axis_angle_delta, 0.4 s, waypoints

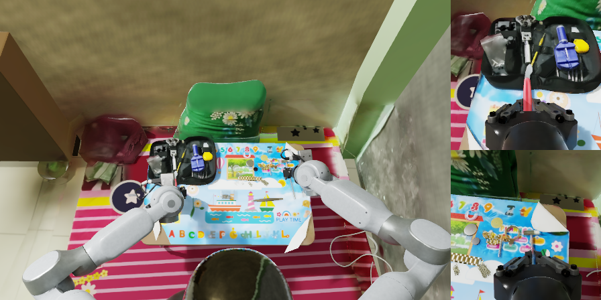R 607 -235 15, 47 7 -88, 15 -99 0, 4. L 523 188 11, 47 5 -88, 11 -99 1, 16. Camera 7 25 1304, 47 -1 -88, 0 -100 2

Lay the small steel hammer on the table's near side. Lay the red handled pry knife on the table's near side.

right position: -0.3 -0.1 2.6; rotation: -0.52 0.85 0.02 0.5; gripper: 0.0
left position: -0.2 0.0 2.8; rotation: 0.59 0.81 0.06 0.5; gripper: 0.0
